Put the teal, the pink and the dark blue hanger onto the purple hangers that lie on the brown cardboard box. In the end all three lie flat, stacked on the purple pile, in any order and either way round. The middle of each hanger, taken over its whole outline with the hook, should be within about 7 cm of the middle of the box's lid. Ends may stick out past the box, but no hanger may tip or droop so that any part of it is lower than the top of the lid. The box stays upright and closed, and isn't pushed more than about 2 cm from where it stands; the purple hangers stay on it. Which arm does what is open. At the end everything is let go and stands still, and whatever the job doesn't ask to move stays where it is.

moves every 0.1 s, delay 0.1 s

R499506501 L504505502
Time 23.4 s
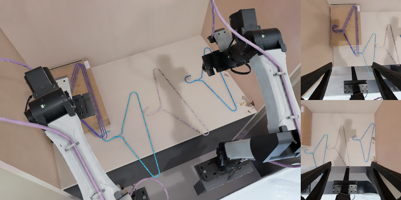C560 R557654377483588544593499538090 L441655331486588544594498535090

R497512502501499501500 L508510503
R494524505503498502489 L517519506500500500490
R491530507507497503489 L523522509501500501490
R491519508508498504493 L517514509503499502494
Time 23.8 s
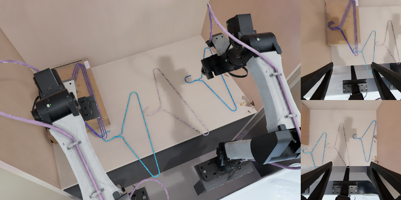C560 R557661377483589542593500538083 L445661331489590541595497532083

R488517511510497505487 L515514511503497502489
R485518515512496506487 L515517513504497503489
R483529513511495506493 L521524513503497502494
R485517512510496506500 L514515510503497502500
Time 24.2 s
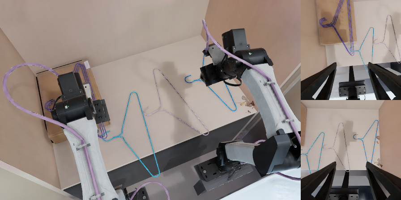C560 R556672378481587545592500539067 L454670334490591540596497529070

R484515515511495506488 L512513512504496502490
R483516516513495507488 L514515514505496502490
R482527514512494507493 L522524514503497502494
R484517512510495506500 L515516511504497501500
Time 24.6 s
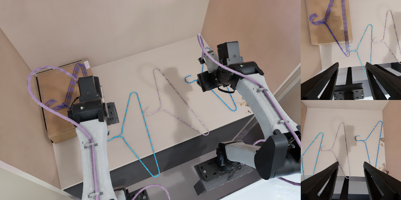C560 R554683380477584549591500541056 L461678336490591539596498528060

R483514515511495506487 L514514513505496502489
R482515517513495507487 L515517515505496502490
R482527515512494507493 L522524516503497502494
R485518513510495506500 L515517513503497501500
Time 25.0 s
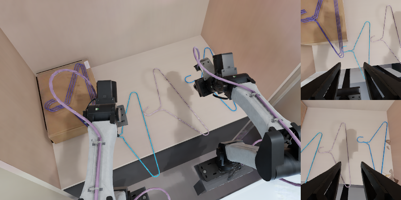C560 R551694382474581553590501544044 L468685338490591540596499526050

R483515516511495506491 L514519514503496501489
R481517518513495507491 L517521515503496501490
R480528516512494507494 L523528516502497501494
R484519513509495506500 L516521513502497501500
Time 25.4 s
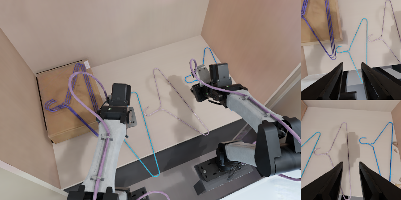C560 R549704383470577556589501546036 L475693341491592539597499526040

R484514516511495507500 L515519514503496501495
R483513518513495507500 L517520516504496501495
R483526515512495507500 L523528516503497501500
R485518511510495506500 L517522512502497500500
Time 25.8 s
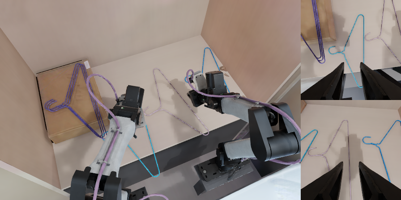C560 R546715385466574558587502548035 L482701344491592538597499525035

R486512514511496505500 L515521513503497500500
R486509517512497505500 L517522516504497500500
R486520513509497504500 L521530516502498501500
R489515508506497504500 L517524511
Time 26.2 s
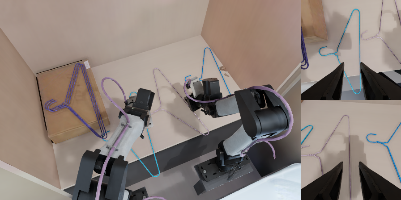C560 R545726387464571560587502550035 L489710346491592538597499524035

R491507510507498504500 L512524511503497501500
R491502512509498504500 L510527511504496501500
R492510508506498504500 L511536510503497501500
R493508504504498503500 L508528508503497501500
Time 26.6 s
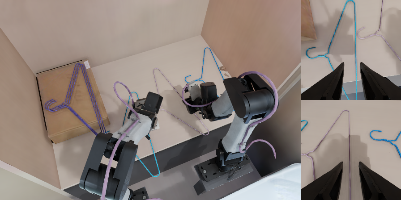C560 R544732388463570561586501551035 L494719348491593537597500524035

R493503504505498503500 L504523509504497501500
R492498505505498503500 L502518510505497500500
R493501503504498503500 L501521508504497501500
R494502501502498503500 L501520505503498501500
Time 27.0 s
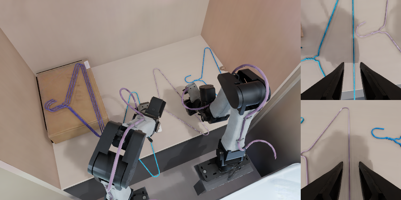C560 R544735389463568563586500551035 L496728349491592537597499525035

R494503500502498503500 L501516505503498501500
R494503500502498502500 L500512505503498501500
R494504500501498502500 L499510504502498501500
R495504499 L498508502
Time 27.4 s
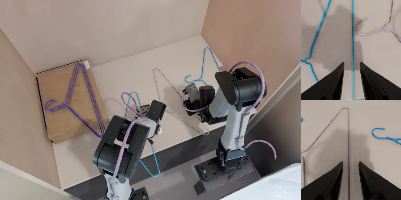C560 R543736389462567564586500551035 L497733350492592538597498525035

R495504497 L497508501
R495504496 L497509500
R496504496 L497511499
R496504496 L497511499
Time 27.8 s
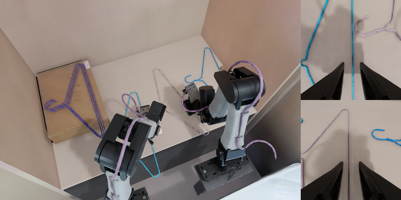C560 R543736390462566565586500551035 L497735351492592539597498525035

R496504496 L497508500
R496504496 L497505500
R496504496 L497503500
R497504496 L497503499
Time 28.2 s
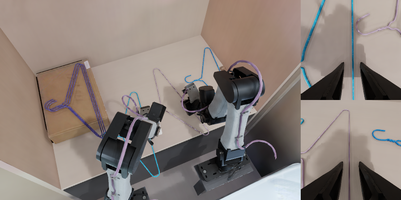C560 R543736390461565565586500551035 L497736351492592539597498525035

R499504496 L496504498
R500504496 L496504498
R500503497 L497503498
R501503497 L497503498
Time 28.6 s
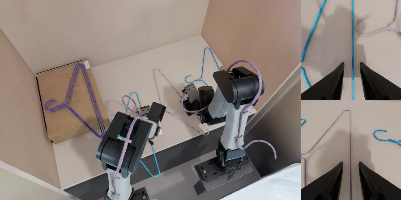C560 R542736390460565565585501552035 L497737351491591540597498526035

R501503497 L498503497
R501503497 L498503497
R501503497 L499503497
R501503497 L499503497
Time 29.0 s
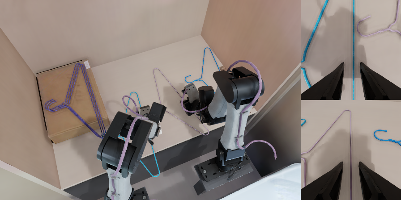C560 R542736390460565564585501552035 L497737351490591541596499527035

R501503497 L499503497499500501465
R501502498 L499503497499500500465
R501502498 L500503496498501500486
R501502498 L501503496
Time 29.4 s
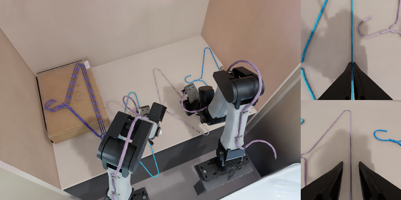C560 R542736390460565564585501552035 L496737352489590541596500527003

R501502498 L501503496
R501502498 L501503496
R501502498 L501498496
R501502498 L501494496
R501502498499500500466 L506486497
R501502498499500500466 L511477500
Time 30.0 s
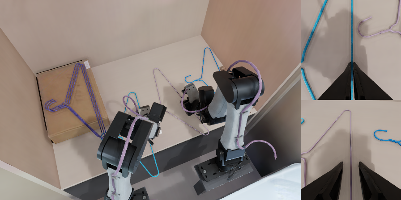C560 R541736390459565564585501553025 L496737352488591541596500527003

R503502499499501499485 L524471505
R504502500 L535467511
R504502500 L534470513502500498498
R505502500 L526462513503500497497
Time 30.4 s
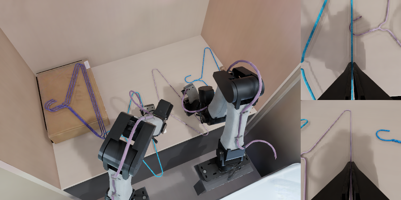C560 R541736389458565563584503554002 L503732352488592538597502526003

R505502500 L512458507
R504502500 L504458504
R504498500 L503448506503499499497
R504493500 L502442506504499499497
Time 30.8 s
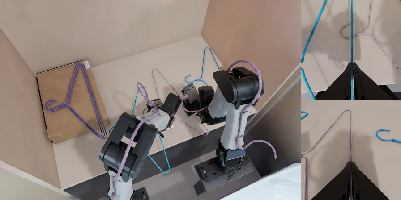C560 R541736389458565563584503554002 L507725353489593536597502526003

R505482500 L501447505504499499497
R504472501 L501454504504499499497
R504468502 L500468502
R503467506504502499499 L500476502
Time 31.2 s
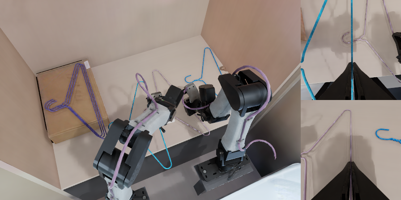C560 R541733387459569560584504553002 L508714354489592537596501527003

R502468510506502500499 L501478504504500499497
R501469514507502500499 L503478506505501498497
R499468517509502501499 L504477508506501498497
R499469520511502501499 L504477509506501498497
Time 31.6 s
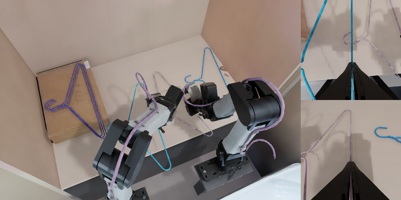C560 R542730384460572556585506553002 L507714352487593534596503527003

R498469521511502501499 L504479509506501498497
R498468521512502501499 L503487506504501499497
R498465523513501502499 L501496501
R498464524513501502499
